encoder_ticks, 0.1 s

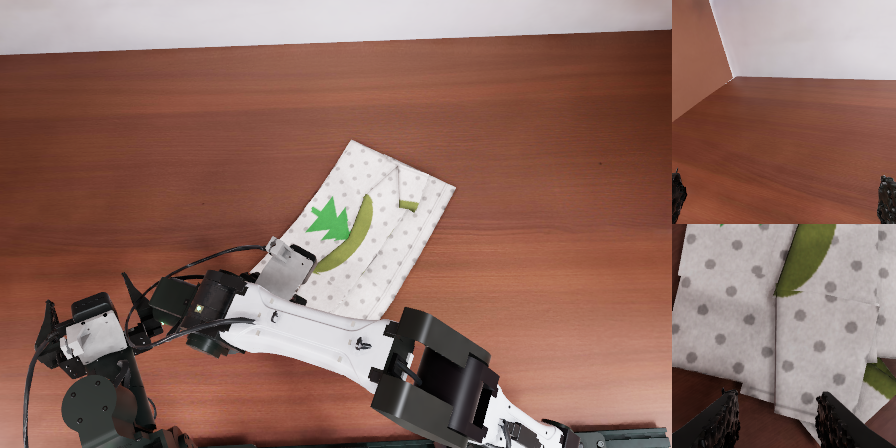R joints 67 130 107 -73 29 101, 236 103 74, 41 -27 -87, -54 -84 0, 34. L joints 23 3 3 -6 0 10, 221 347 182, 91 40 -9, 38 -91 -18, 88. Camera 22 24 895, 37 0 -93, -3 -100 -1
2814,3523,3260,1221,2374,3197,34,2314,2078,2087,1979,2053,2166,88

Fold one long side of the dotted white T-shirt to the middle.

2792,3517,3225,1261,2383,3171,34,2314,2078,2087,1979,2053,2166,88
